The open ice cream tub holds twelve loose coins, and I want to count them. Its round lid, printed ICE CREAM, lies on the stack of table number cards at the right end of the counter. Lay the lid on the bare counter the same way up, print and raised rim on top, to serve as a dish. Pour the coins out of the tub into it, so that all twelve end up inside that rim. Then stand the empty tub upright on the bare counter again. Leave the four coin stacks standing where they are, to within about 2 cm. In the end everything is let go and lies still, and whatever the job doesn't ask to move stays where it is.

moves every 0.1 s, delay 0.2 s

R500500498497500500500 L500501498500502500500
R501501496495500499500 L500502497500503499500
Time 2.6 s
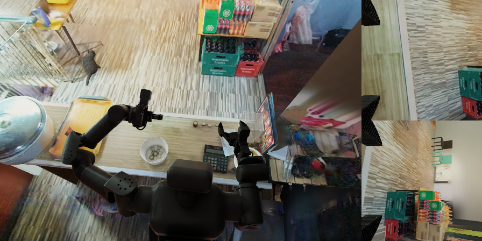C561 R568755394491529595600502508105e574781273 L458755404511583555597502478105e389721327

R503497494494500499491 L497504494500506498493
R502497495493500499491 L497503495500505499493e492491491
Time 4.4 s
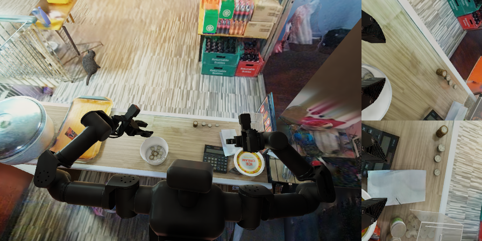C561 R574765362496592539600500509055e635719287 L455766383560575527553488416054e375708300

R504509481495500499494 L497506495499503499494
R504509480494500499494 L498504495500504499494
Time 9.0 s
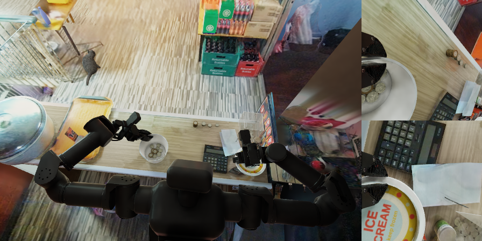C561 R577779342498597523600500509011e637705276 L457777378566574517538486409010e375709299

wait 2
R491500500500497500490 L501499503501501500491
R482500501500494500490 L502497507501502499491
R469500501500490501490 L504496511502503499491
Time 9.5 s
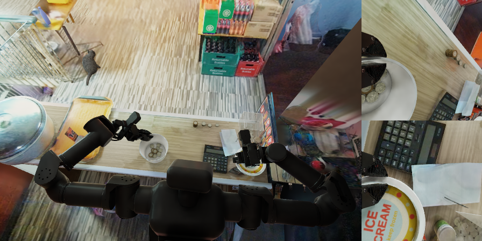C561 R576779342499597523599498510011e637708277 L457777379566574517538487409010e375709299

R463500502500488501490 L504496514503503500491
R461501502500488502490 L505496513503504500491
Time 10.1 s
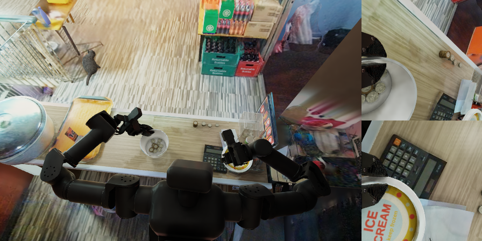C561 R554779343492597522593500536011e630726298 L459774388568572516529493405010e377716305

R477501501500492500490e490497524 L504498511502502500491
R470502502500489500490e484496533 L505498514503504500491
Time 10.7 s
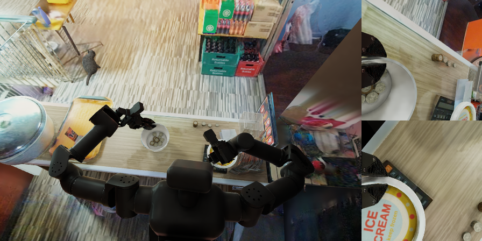C561 R538779344488597521585499553011e622726314 L462772395569571515523498403010e380721311

R465507504500487499490 L506496515503504500491
R478505502500492500490 L504499510
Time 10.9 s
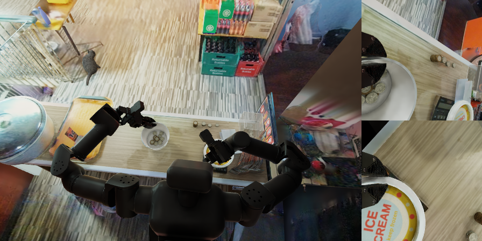C561 R533780345487597519581500558011e618725320 L462771397569570514520501402010e381723313

R479506501500493500490e484490519 L504498509502502500491
R471508503500490500490e476487526 L504499510503504500491
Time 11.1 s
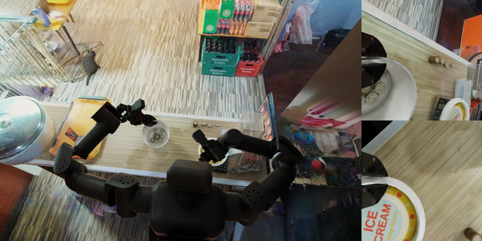C561 R527781345485597519577499564011e614724325 L463770400570570514518502402010e383724315

R466508504500487499490 L505498512503504500491
R480505502499492499490 L504500507
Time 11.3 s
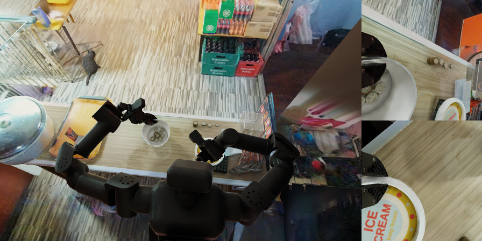C561 R520783346484597517571499571011e607723331 L464770402570570514515505401010e384725317

R479507502499493500490 L504499506502502500491
R471511504500491500490e473487520 L503499507502503501491
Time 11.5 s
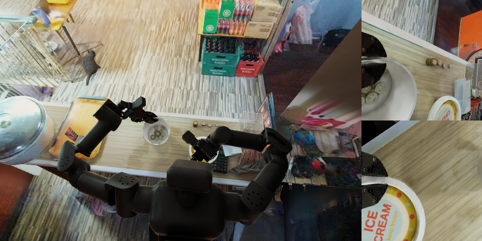C561 R516783347483597516567499574011e604723333 L464769404570570514514505401010e385726318

R466513503499490500490e467486522 L504499509502503501491
R474515506500493498490 L504499508
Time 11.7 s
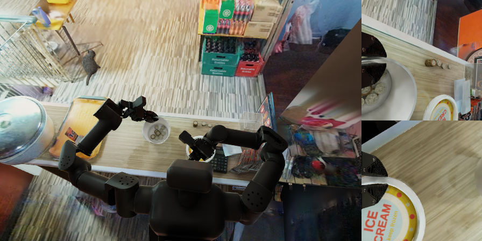C561 R508786347481597515561500579011e597720338 L465769406570570513511507401010e386726320

R478517504500496499490 L503500505
R482516501499497500490 L502500504501501500491
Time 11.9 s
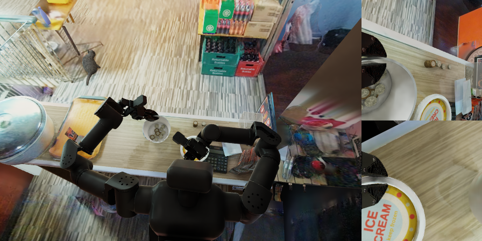C561 R504788349481597515558499581011e593720340 L465768407570570513510508401010e387726321

R486514500499497500490 L502501503
R491510500e490499504 L502501502
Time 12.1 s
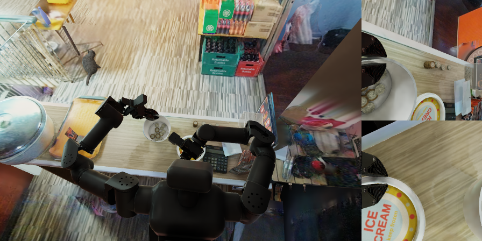C561 R500791350481597514556499583011e589721342 L465768408570570513510509401010e387727321

R495510499e494499503 L502501501500501500491
R498509501 L502501501
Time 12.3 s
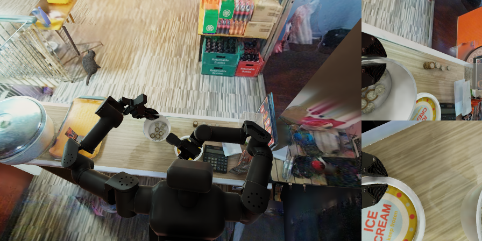C561 R498793349480597513555500583011e587722342 L466768408570570513510509401010e387727322

R497509499 L502502501
R497509498 L502501501501501501491
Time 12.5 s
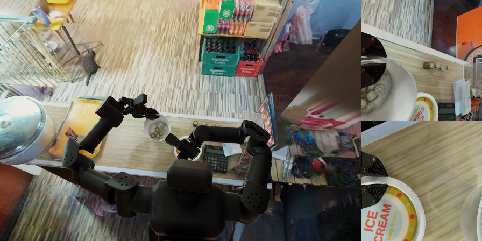C561 R498794350481597514555499583011e586722343 L466768408570570513509509401010e388727322

R498508498
R498507498499499500490
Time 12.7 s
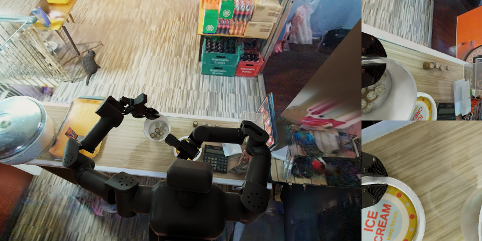C561 R497796350481597514555499584011e585723343 L466768409570570513509510401010e388727322

R498505498 L502502499
R500505498 L502501500
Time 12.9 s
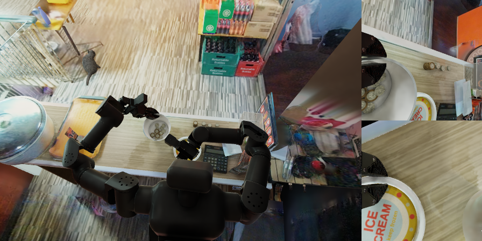C561 R497797350481597514555499584011e585724343 L466768409570570513509510401010e388727322

R500506498
R500505498499500499530
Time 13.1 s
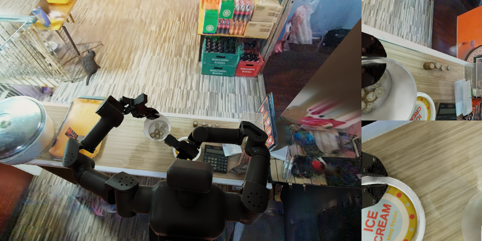C561 R497797350480597514554499584011e585724343 L466768409570570513508510401010e388727323

R500504498499500499530
R500502499500500500525
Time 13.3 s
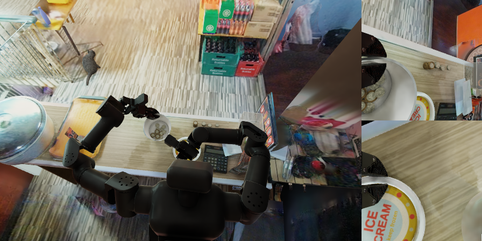C561 R496798350481597513555499584023e584724343 L466768409570570513508510401010e388727323

R501502499500500500509
R501502498
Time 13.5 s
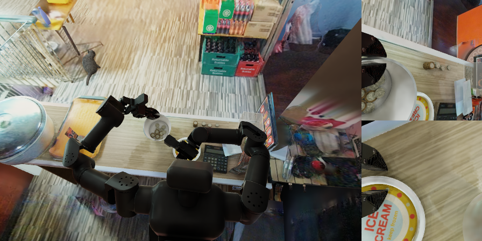C561 R497799350481597514555499584039e584725343 L466768409570570513508510401010e388727323

R500501498
hold
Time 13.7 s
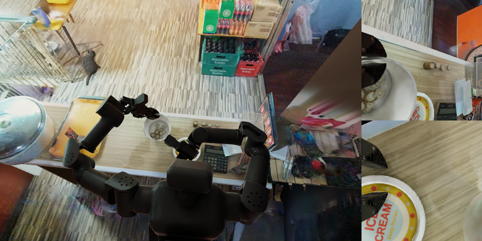C561 R497799350481597514555499584040e584725343 L466768409570570513508510401010e388727323

R501493499 L508496500504501499491
R501485499 L515492500508502499491
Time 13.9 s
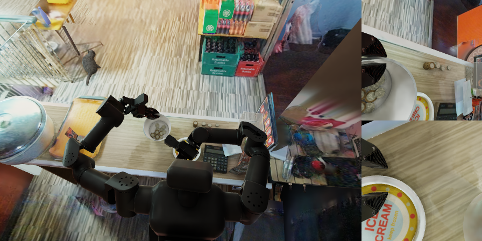C561 R497798350481597513555499584040e584724343 L467768409570570514508511401010e388727323

R508474503501499501511 L522489498511503500491
R514468504502499502511 L524488498512503500491
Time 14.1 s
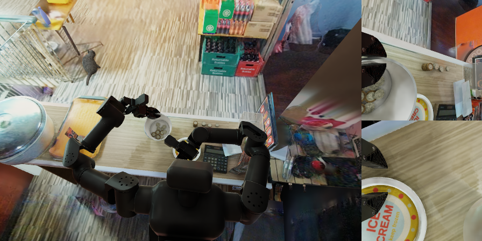C561 R497796349481597512554500584040e585723343 L470766409571569516507516402010e388727322

R510477505502500501508 L517492497508503500491
R517485504502499502513 L515494497508502500491
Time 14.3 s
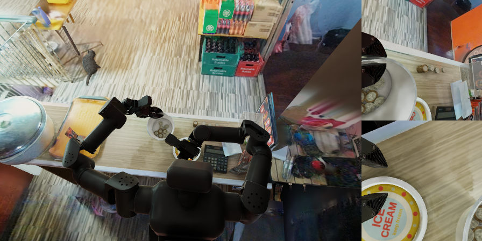C561 R500790350480597513554500584048e587720343 L475764409571567521505525403010e388727322

R528486503502499504511 L520492498510502500491
R530486505503500504508 L523492495510503500491
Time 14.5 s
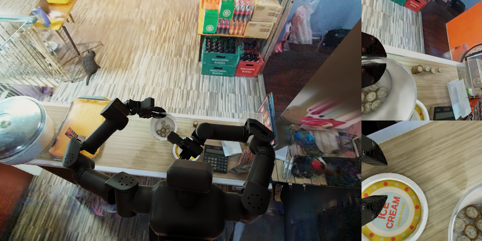C561 R504787350478597514553500585055e594718340 L479762409571566525504532405010e388727322

R530487503503499504513 L524493494511503500491
R532487503503498505511 L527494493511503500491
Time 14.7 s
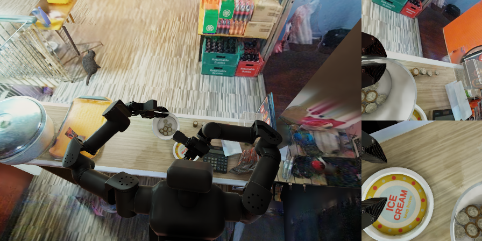C561 R509785351476596516553499585060e599717338 L482760409571564528503538407010e388728322

R531487504503499505508 L527494492510503500491
R531487504502499504513 L526494492511503500491
